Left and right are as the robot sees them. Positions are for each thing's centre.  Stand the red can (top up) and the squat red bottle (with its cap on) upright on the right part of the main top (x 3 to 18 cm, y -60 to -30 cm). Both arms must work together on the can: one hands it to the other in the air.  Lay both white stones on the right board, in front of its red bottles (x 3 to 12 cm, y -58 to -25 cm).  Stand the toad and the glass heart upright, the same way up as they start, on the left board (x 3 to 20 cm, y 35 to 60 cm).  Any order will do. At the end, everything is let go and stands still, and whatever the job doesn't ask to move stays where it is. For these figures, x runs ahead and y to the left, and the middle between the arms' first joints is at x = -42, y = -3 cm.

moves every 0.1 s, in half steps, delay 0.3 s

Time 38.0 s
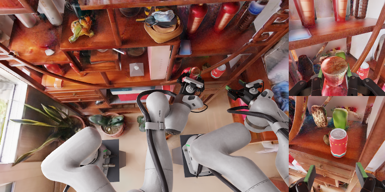C571 R625746354465547581592499540083e622662205 L564709356541514590591500459043e490684209

L504504533500498500490
L506506549
L511506560502496500490
L519506565
L525504565
L529504562
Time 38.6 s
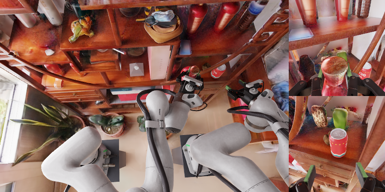C571 R625746354465547581592499540083e622662205 L563709360539514591592500461043e491684212

L531502562504500500490
L534502558
L535502558506502501490
L537504559506502501490
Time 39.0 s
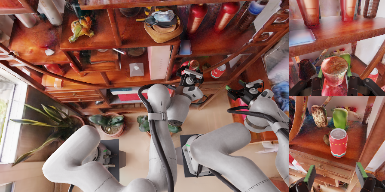C571 R625746354465547581592499540083e622662205 L564710369537514592593499463043e496685219

L539504559508500501490
L539512559508500501490
L539516559506500501490
L538530555
